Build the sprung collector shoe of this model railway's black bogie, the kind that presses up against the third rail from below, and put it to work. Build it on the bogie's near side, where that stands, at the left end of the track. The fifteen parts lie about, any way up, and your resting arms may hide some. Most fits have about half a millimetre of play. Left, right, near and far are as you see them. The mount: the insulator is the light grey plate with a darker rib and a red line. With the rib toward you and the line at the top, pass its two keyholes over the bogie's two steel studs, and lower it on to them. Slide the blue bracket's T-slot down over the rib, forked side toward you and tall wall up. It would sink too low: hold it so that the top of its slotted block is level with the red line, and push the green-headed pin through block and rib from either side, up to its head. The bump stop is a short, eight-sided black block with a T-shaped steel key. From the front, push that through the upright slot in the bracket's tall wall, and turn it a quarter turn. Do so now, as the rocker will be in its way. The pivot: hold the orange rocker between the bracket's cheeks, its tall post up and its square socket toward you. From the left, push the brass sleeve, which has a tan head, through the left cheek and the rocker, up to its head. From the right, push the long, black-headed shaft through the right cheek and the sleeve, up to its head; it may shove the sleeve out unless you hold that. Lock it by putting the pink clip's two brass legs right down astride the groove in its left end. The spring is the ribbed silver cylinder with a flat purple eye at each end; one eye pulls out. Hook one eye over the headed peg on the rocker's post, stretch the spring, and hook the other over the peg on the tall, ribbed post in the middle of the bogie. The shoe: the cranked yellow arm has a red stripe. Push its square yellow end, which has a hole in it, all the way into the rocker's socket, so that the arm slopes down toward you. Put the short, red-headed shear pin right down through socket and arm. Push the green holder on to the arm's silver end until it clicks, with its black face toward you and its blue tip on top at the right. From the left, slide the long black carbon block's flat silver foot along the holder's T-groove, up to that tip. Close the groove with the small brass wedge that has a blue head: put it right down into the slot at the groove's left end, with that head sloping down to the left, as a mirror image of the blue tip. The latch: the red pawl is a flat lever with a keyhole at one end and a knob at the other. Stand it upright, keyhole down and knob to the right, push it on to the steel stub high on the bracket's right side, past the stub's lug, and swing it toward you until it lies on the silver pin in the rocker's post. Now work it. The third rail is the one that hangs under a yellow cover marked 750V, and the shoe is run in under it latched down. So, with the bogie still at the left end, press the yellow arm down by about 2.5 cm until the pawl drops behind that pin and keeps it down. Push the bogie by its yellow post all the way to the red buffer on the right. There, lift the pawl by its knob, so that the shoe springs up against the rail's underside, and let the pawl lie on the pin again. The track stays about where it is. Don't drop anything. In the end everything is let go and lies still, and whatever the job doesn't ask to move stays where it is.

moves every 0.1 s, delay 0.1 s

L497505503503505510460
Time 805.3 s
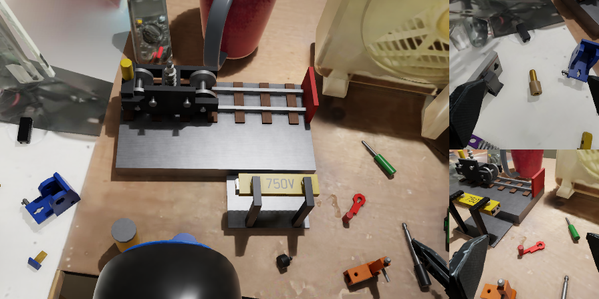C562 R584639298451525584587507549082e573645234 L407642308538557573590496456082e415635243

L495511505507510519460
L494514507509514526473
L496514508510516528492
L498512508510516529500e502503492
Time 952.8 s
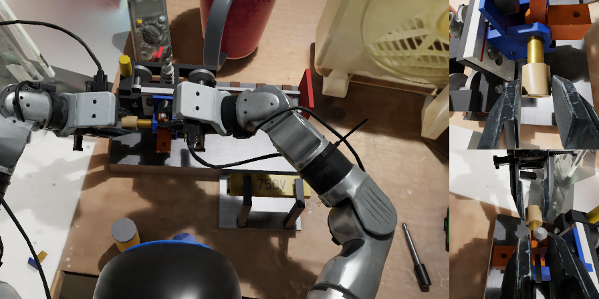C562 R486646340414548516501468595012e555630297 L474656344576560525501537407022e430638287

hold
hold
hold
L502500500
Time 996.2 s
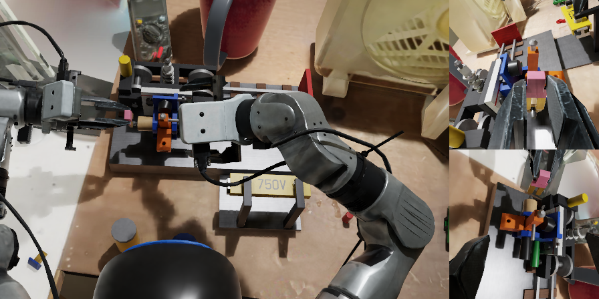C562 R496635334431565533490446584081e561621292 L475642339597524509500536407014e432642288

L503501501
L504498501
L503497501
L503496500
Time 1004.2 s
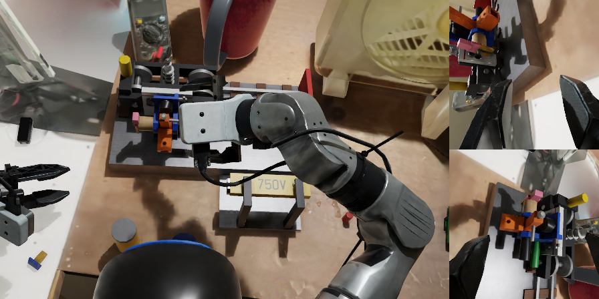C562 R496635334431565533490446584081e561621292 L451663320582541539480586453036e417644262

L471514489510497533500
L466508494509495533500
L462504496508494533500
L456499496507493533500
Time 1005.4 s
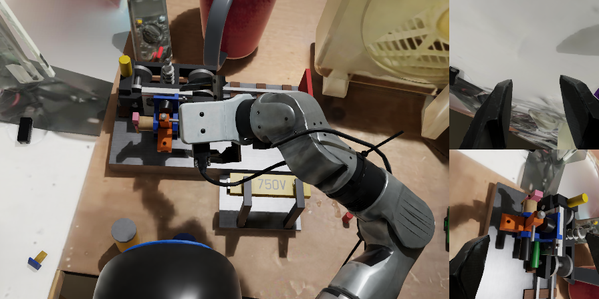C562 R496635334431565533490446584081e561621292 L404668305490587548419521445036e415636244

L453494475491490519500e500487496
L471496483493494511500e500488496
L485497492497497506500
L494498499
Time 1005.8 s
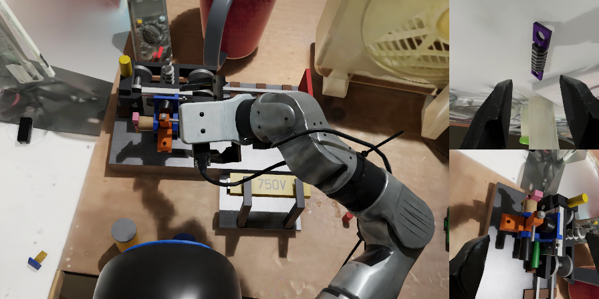C562 R496635334431565533490446584081e561621292 L390666297469587538423500436036e415634243

L496500497
L497501497
L497501497
L497501497
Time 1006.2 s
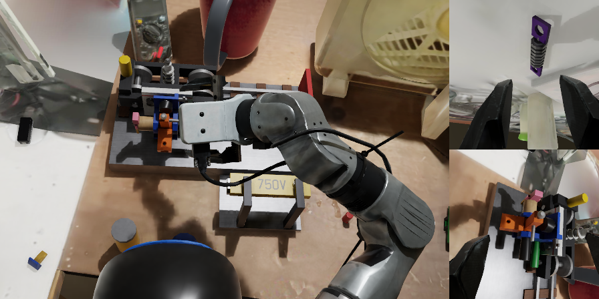C562 R496635334431565533490446584081e561621292 L389666298469587539423501436036e415634243

L497501497
L497501497
L497501497
L497501497
L497501497
L497501498
L498501498
L498500499
hold
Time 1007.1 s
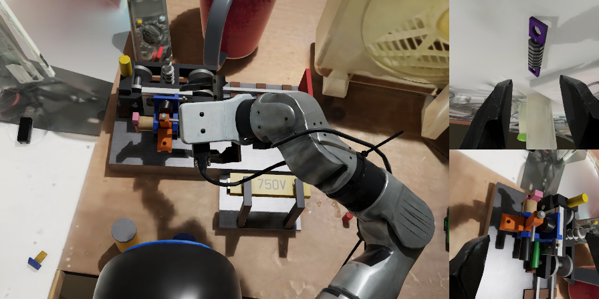C562 R496635334431565533490446584081e561621292 L389666297468587538423500436036e415634243

hold
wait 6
L499507501
L498513502
L497517503
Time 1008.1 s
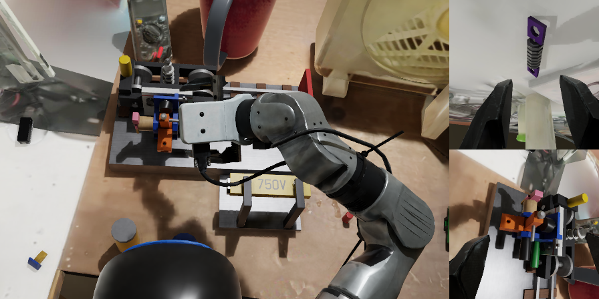C562 R496635334431565533490446584081e561621292 L388667297468587538423500436036e415634243

L498519503
L496518504e500501500
L496517506e500498501
L495514505
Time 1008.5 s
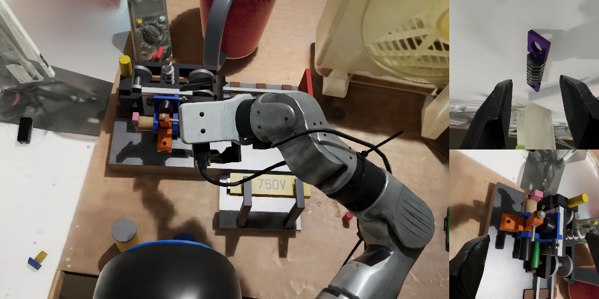C562 R496635334431565533490446584081e561621292 L387673298468587538424500436036e415637243

L496512506
L496509503
L497507502
L499504502
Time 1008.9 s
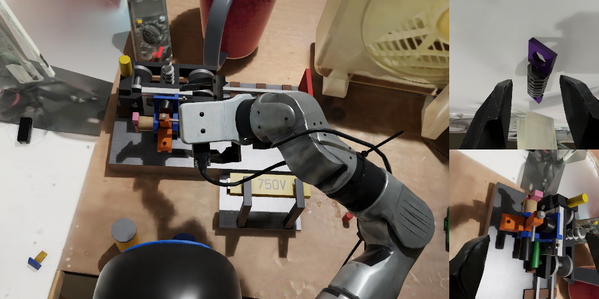C562 R496635334431565533490446584081e561621292 L386677300468587538423500436036e415636244

L499503502
L500501501500499500463
L500500500500499500463
L501500501500500500477
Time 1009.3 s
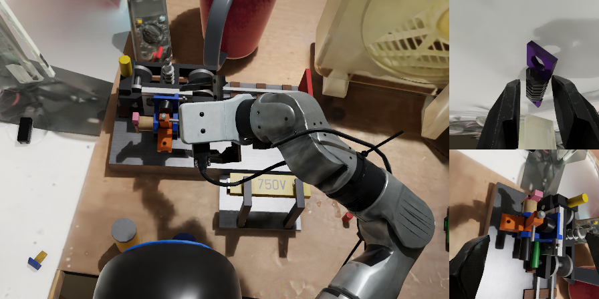C562 R496635334431565533490446584081e561621292 L386678300467587537424499435019e415636245

L501500501501500500485
L501500501500500500485
L501500501501500500485
hold
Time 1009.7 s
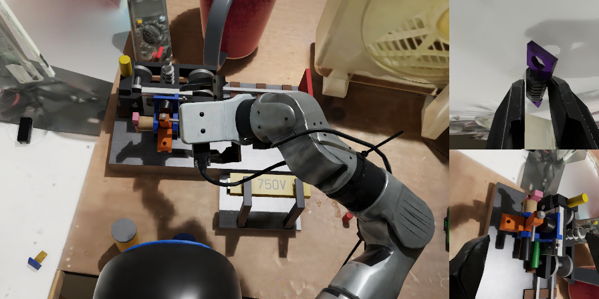C562 R496635334431565533490446584081e561621292 L386678300467587537424499435016e415637245

L501500501
hold
hold
R505498500502496504500 L502492502
R510495500503492509500 L502484502
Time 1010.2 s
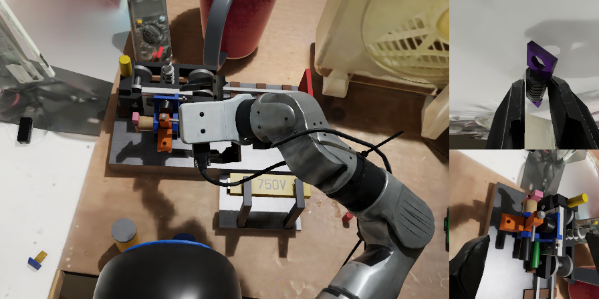C562 R496636333431564533490446584081e561622292 L386677300467587537424499435016e415636245

R515491500505488514500 L519477520508504494490
R514486499507485516500 L534474538517506488490
R514485499507485516500 L548472549522508484490
R514484499508486515500 L553472549522509483490
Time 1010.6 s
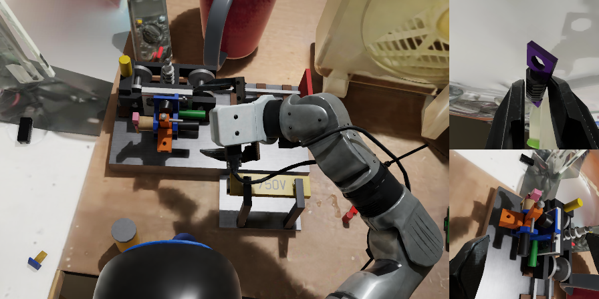C562 R501635334419553526487442580081e566627288 L392669308475583549422513439016e414635246

R511487498506489513500 L557474545521511482490
R508489498504491510500 L559475543520513481490
R504492498502495506500 L562479540518517483490e500498511
R501495498501497504500 L564484538516519485490e500497515
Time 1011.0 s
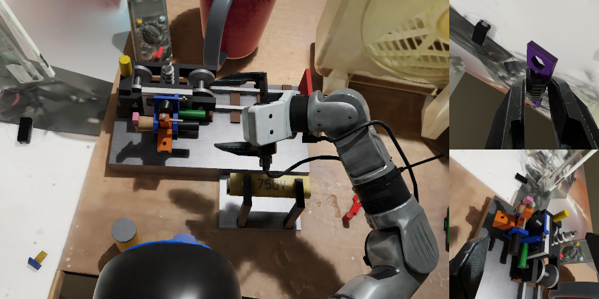C562 R506632335410540519487435575081e567631287 L411660325499570571420543457016e414636250

R499498497 L564482534514519490490
R499497497 L565478530514518492490
R498498497 L563474522511516494490
R498498498 L563470517509515494490
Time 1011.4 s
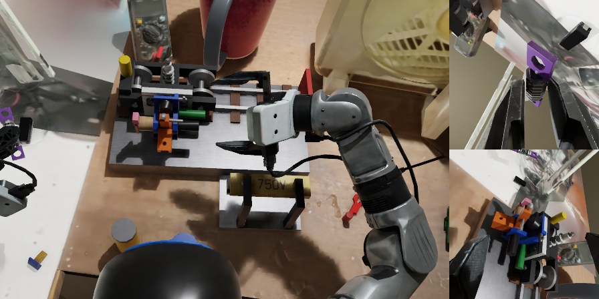C562 R506632335410539518487435575081e566632287 L433651337524554581419558486016e415635257

R498498498 L563468511506514494490
R499498498 L563468507503513493490
R499498498 L565472504500514493490
R499498498 L568476504499514493490
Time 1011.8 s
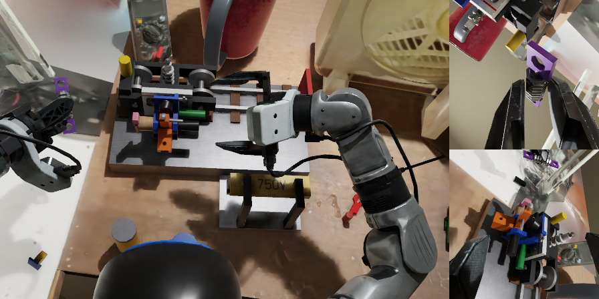C562 R506632335410539518487435575081e566632287 L456637342542543580423564506016e418636269

R498498498 L569484506498514496490
R498498498 L568488507499514498490
R498498497 L557493507500511501490
R498498497 L544496507501508503490
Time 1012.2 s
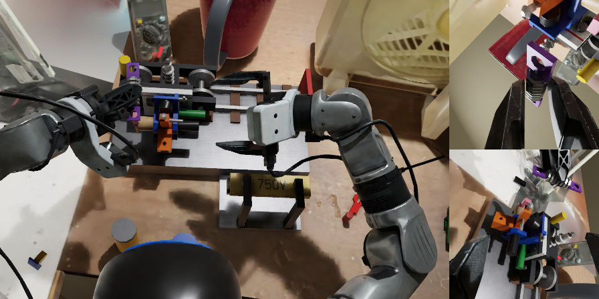C562 R506632335410539518487435575081e566632287 L481631343558540570429568520016e426636283

R498498497 L524498504501504502490
R499498498 L511497502
R499498498 L503497501
R499498499 L503496500
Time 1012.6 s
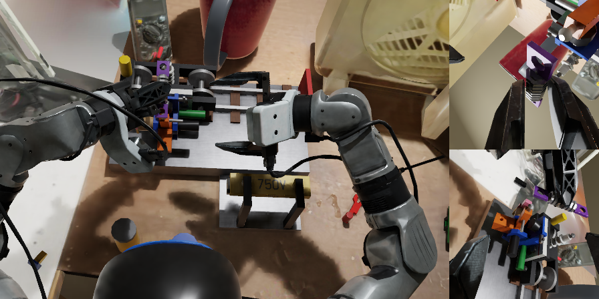C562 R506632334409538518487435575081e566632287 L488631345560542568429566523016e431636289

R499498499 L504495499
L504495499
L504495499
R499498499 L504495499
R499498499 L504495499
L504495499
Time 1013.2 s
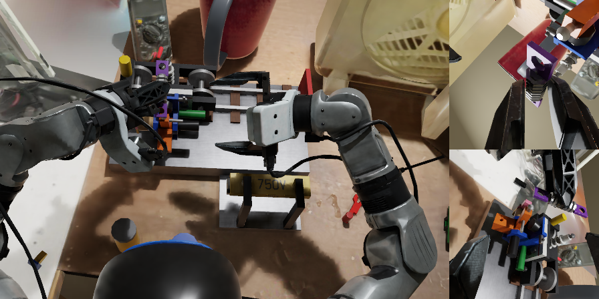C562 R506631334409538518487435575081e566632287 L488631345560542568428566522016e431636289

L504495499
L504496499
L503497500
L502498500
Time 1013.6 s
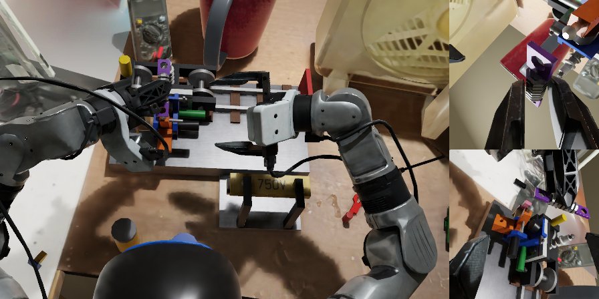C562 R506631334409538517487435575081e566632287 L489630345561541568429566523016e431636289

L501498500
hold
hold
hold
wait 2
